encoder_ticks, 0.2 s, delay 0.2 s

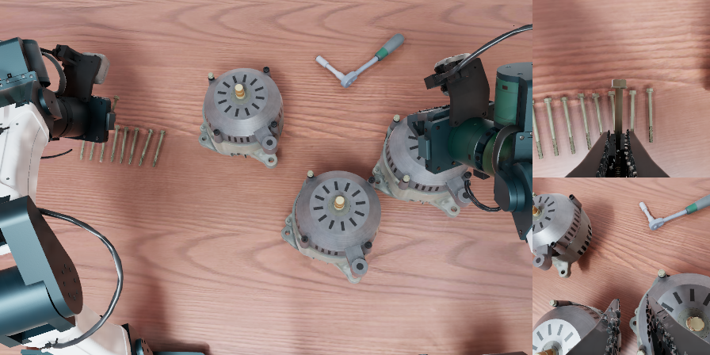R joints 8 71 62 -36 -23 -2, 335 -141 244, 59 47 -65, 43 -87 -24, 18. L joints 19 101 72 -40 21 26, 393 335 123, 45 -20 -87, -20 -97 12, 3. Camera -3 1 921, 35 8 -93, 5 -100 -7
2144,2858,2756,1637,1785,2022,18,2263,3198,2870,1590,2286,2342,3

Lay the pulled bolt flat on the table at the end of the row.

2251,2735,2605,1728,1990,2091,18,2314,3271,2896,1609,2209,2367,0
